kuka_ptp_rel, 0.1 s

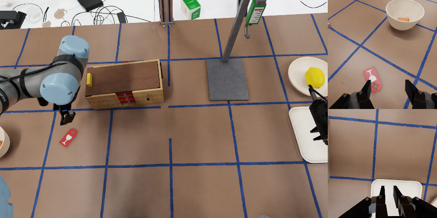R joints 59 -107 129 -114 -90 234, 360 -439 180, 0 0 -100, 100 8 0, 19. L joints -87 -111 -107 -71 121 -126, 482 398 101, -30 50 -82, 84 53 2, 66. Camera 177 -12 798, 42 4 -91, -2 -100 -5

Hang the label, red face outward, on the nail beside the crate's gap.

R: GRIP(18.3)
L: PTP_REL {A1 0.32, A2 -0.19, A3 0.25, A4 -0.81, A5 -0.80, A6 -1.65}
L: GRIP(66.3)
